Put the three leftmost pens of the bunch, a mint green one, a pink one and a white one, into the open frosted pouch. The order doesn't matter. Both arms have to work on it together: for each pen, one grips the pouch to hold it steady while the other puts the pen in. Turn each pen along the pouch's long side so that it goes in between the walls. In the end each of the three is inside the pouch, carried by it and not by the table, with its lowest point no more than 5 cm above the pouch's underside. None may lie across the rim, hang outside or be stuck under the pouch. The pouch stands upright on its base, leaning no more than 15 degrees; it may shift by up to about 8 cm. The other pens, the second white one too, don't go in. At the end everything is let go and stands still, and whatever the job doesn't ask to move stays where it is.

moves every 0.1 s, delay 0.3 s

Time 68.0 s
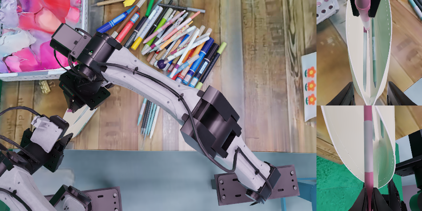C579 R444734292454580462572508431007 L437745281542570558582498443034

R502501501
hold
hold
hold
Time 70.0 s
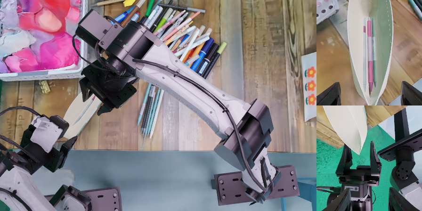C579 R460713290452580463571511431040 L437745280542570558583497444062

R502508499 L485456495505504508500
R501508500 L487466496504504508500
R502507499 L492481498502504506500
R501506500 L494491499502503505500
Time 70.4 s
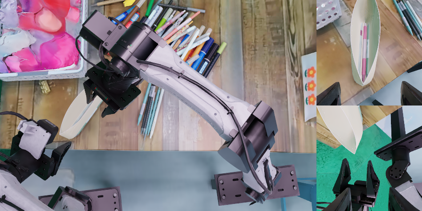C579 R462713289452580463572511431040 L435732276543569558584492446062

R500506500 L496497499501502503500
R500504501 L497498499
R500504501 L498498499
R500504501 L498497499
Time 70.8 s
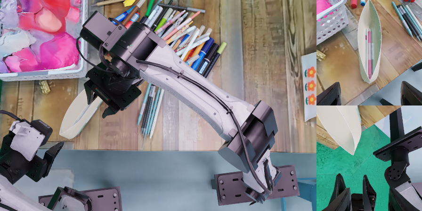C579 R462714289453580462572510431040 L433726276541569559583498444062

R499504501 L498497499
R499504500 L498499499
R500503500
hold
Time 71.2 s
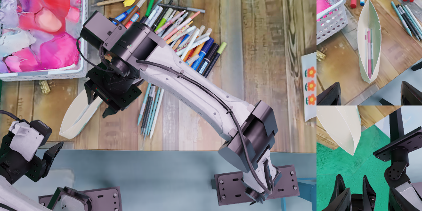C579 R462714289453580462572509431040 L433726276542569559582498443062

hold
hold
hold
hold
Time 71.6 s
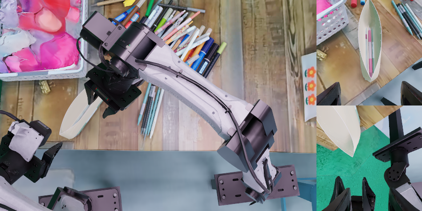C579 R462715289454580462572509431040 L433726275542570559582499443062

hold
hold
hold
hold
